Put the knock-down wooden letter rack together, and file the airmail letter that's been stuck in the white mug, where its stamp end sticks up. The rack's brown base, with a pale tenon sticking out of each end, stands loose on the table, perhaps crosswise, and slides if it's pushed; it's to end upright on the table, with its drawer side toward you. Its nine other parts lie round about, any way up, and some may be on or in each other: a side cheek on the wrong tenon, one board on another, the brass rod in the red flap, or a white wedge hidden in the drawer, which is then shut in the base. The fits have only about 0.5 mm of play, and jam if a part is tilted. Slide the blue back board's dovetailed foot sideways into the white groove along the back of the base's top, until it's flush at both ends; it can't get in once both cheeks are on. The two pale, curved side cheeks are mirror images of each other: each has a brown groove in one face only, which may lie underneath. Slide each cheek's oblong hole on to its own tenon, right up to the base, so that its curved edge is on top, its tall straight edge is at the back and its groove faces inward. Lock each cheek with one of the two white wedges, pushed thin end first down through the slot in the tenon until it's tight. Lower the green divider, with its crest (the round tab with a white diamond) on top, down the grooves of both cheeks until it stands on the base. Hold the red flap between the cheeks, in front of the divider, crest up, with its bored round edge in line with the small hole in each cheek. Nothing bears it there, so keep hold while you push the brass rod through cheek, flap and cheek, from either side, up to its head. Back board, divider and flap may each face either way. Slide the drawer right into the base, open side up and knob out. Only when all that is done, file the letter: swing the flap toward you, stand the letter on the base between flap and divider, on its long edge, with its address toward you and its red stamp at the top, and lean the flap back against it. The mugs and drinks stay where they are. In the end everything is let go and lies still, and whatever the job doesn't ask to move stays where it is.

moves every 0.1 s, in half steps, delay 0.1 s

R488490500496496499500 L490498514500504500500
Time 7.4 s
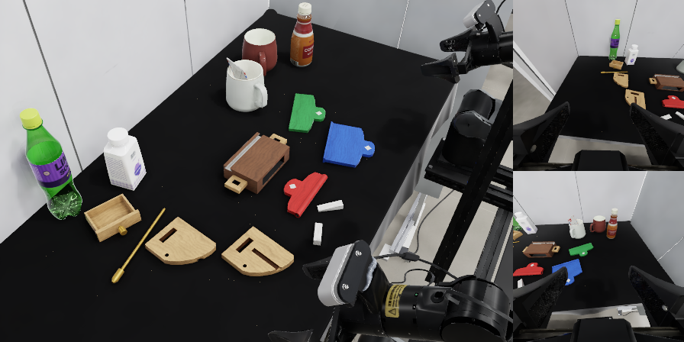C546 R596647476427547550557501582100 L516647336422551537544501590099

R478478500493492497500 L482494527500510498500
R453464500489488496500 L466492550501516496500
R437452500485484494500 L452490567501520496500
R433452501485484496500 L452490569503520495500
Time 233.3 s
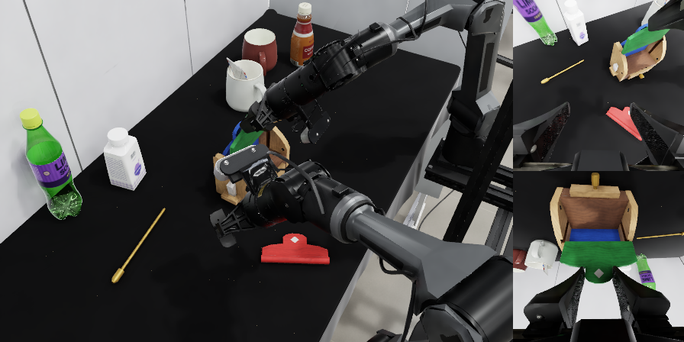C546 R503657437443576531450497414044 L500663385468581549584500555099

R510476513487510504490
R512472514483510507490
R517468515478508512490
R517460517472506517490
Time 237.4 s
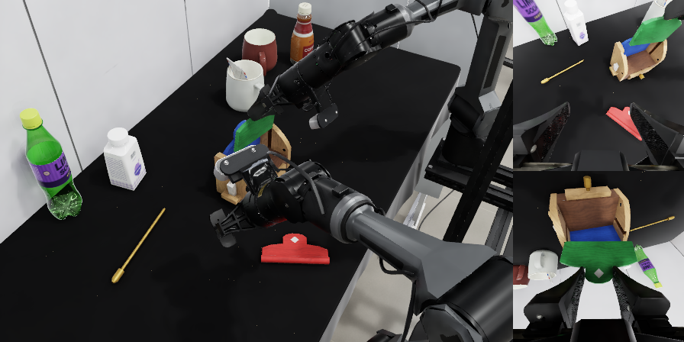C546 R506655440437575519448477418044 L500663385468581549584500555099

R497518494518500489490
R497516496518500489490
R497516496514498490490
R497514496515498491490
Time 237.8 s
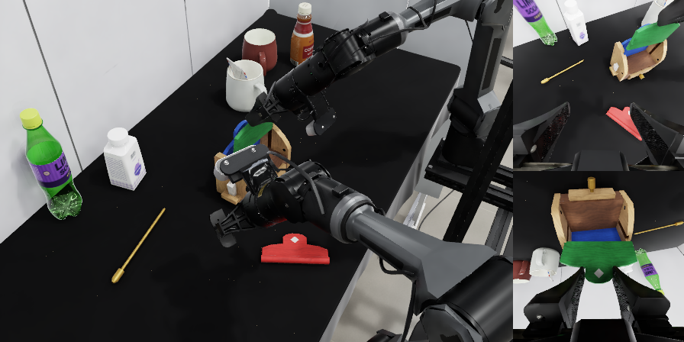C546 R506656439441577525446486417044 L500663385468581549584500555099

R497514496515498491490
R495516495517500491490
R495514495515500491490
R497514494515498491490
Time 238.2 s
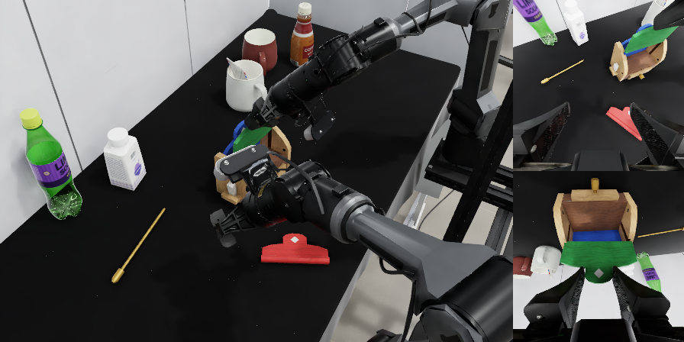C546 R505657438444577530446493416044 L500663385468581549584500555099

R498512498509500492490
R496510499507504495490
R496510501506506497490
R496512499504508497490
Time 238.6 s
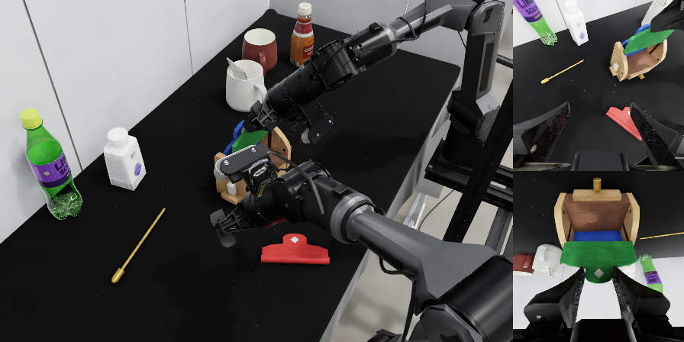C546 R504658438446577533444497417044 L500663385468581549584500555099

R496514499504504497490
R495516497506500497490
R497518494506496497490
R497518494506496497490
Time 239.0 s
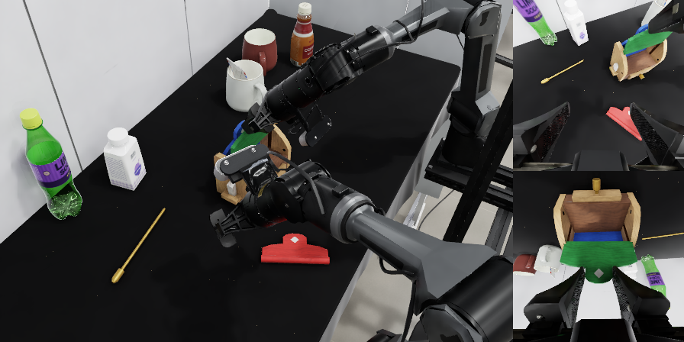C546 R504659438447578534443498418044 L500663385468581549584500555099

R499514494506496497490
R499514496506496497490
R499514496506496497490
R499514496
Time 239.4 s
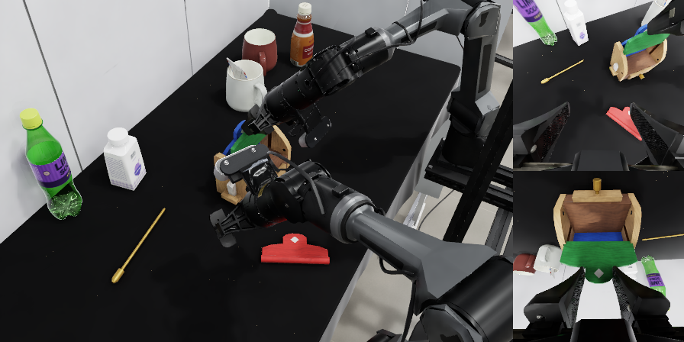C546 R504659438447577535443498418044 L500663385468581549584500555099

R499514496
R502512498
R502508498
R500504498
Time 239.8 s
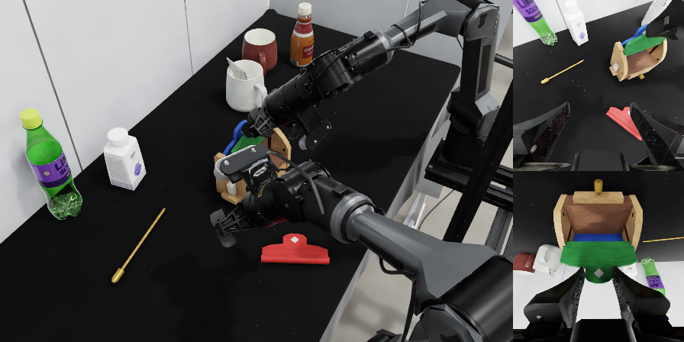C546 R504661438448577536444501417044 L500663385468581549584500555099

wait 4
R500504500
R500510500
R500520500498502500490
R498528500
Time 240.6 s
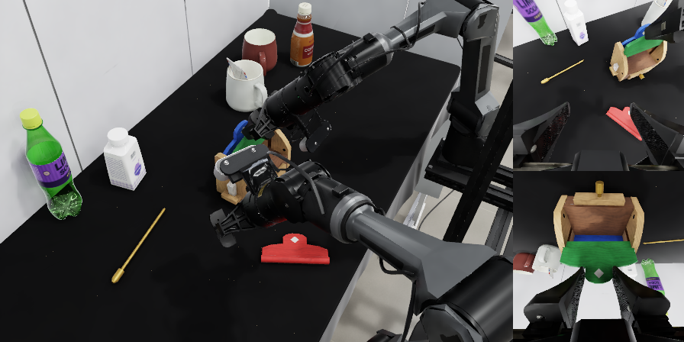C546 R504662438447577536445501416044 L500663385468581549584500555099

R498536502
R498538502
R500530502
R500526502
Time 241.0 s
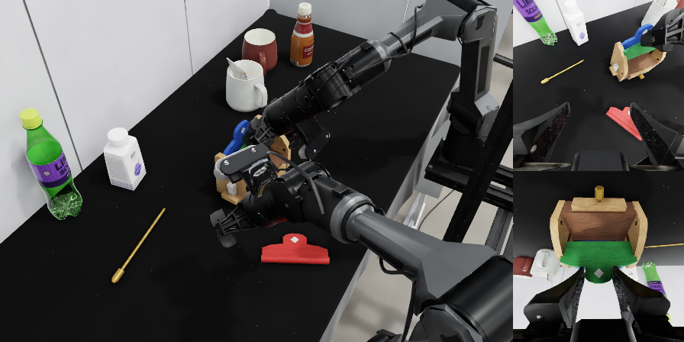C546 R504667438448577536445501417044 L500663385468581549584500555099

R500522502
R498522502
R498518502
R500518502
